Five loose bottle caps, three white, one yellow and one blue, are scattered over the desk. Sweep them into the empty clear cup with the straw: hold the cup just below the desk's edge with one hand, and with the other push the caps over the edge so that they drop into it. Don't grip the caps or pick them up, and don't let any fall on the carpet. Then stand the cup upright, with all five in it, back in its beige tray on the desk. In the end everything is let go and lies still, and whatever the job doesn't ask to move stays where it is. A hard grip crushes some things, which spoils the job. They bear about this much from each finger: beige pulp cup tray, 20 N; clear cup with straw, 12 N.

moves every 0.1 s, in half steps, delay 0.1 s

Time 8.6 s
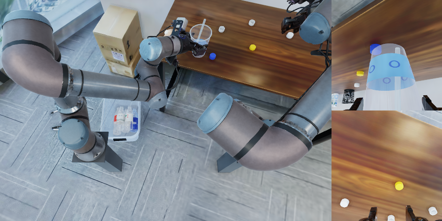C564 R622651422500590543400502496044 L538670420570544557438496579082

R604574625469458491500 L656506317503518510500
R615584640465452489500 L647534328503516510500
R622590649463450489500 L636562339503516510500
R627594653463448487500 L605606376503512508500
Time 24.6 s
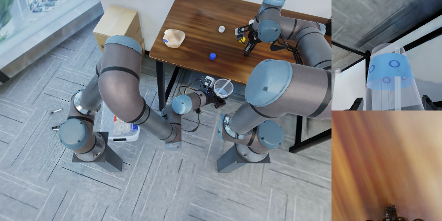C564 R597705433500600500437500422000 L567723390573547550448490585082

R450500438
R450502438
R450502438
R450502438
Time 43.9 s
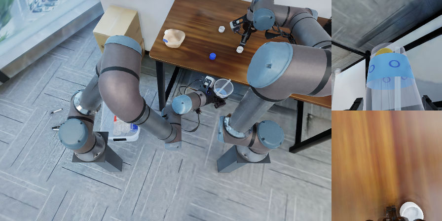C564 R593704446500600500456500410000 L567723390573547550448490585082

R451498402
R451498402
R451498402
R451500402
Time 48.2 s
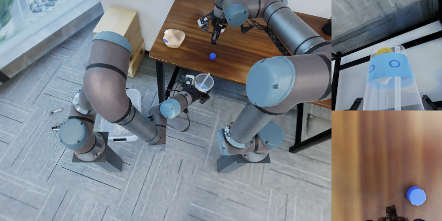C564 R554695445500600500466500406000 L542722398557547567428490568082

R499500506
R500498504
hold
hold
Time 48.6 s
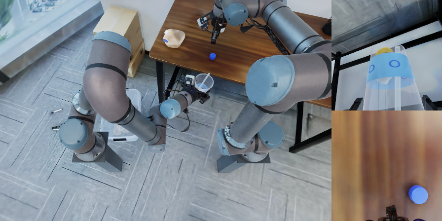C564 R554695445500600500466500406000 L542722398557547567428490568082

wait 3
R512516497
R522532496
R529550493
R533562491
R520554476
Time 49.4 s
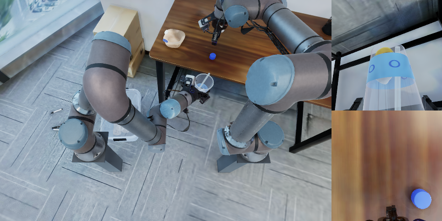C564 R557699445500600500466500406000 L542722398557547567428490568082

R506544461
R493528446
R484516435
R477508430
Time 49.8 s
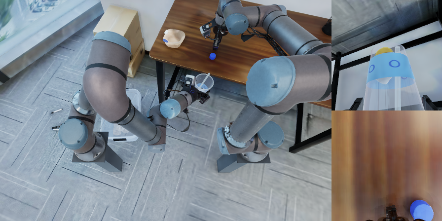C564 R558703442500600500466500406000 L542722398557547567428490568082

R475504426
R473502426
R473502424
R473502424
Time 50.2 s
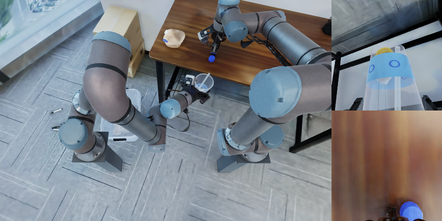C564 R554704432500600500466500406000 L542722398557547567428490568082

R473502424
R475502424
R475502426
R477502430
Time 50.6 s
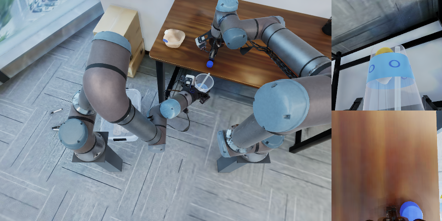C564 R551704425500600500466500406000 L542722398557547567428490568082

R478500436
R480500440
R481500444
R481502446
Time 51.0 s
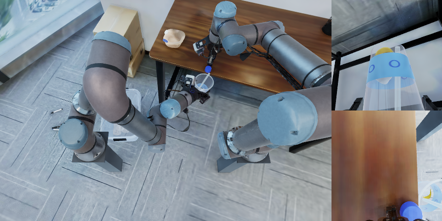C564 R549704417500600500466500406000 L542722398557547567428490568082

R481502448
R486502459
R491502473
R494502482
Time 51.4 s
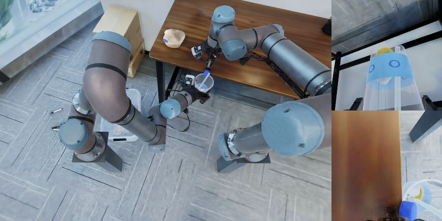C564 R547704411500600501466500406000 L542722398557547567428490568082

R497502490
R499502494
R500502496
R500502496
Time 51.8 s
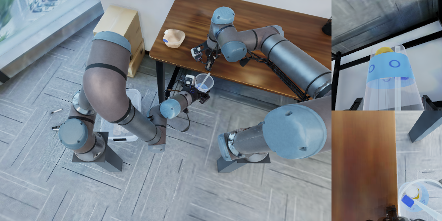C564 R546704410500600500466500406000 L542722398557547567428490568082

hold
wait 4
R503484506
R503468512
R511444537
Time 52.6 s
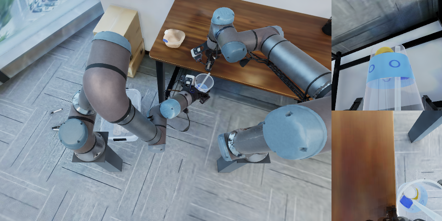C564 R546704409500600500466500406000 L542722398557547567428490568082

R518424563
R532436609
R544454649
R553472678
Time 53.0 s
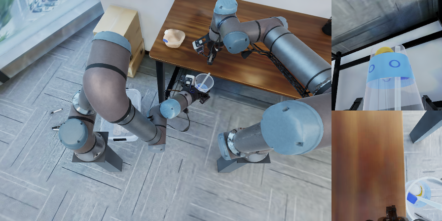C564 R549696418500600500466500406000 L542722398557547567428490568082

R561486697
R563494707
R566500713
R566502715
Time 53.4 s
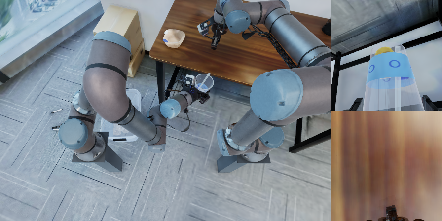C564 R555694442500600500466500406000 L542722398557547567428490568082

R566504717
R566504717
R566504717
R563504701
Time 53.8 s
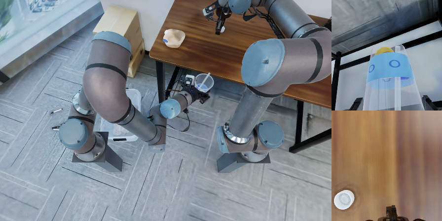C564 R563694467500600500466500406000 L542722398557547567428490568082

R560504687
R548504652
R540504623
R528504582
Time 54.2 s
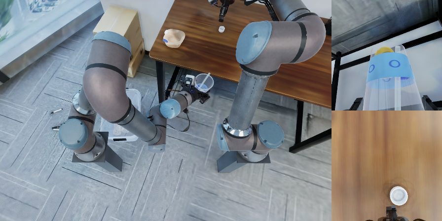C564 R569694486500600500466500406000 L542722398557547567428490568082

R517502551
R511502527
R505502514
R505502508
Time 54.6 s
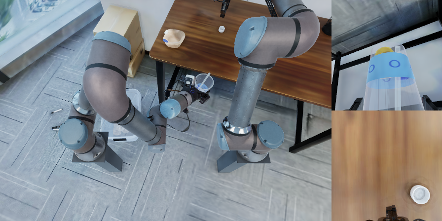C564 R571695494500600500466500406000 L542722398557547567428490568082

R503502506
R502500504
hold
hold
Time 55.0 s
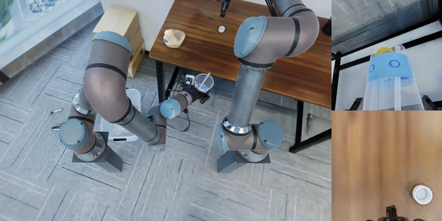C564 R571695495500600500466500406000 L542722398557547567428490568082

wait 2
R509516493500498500500
R517532488
R522550482
R524560480
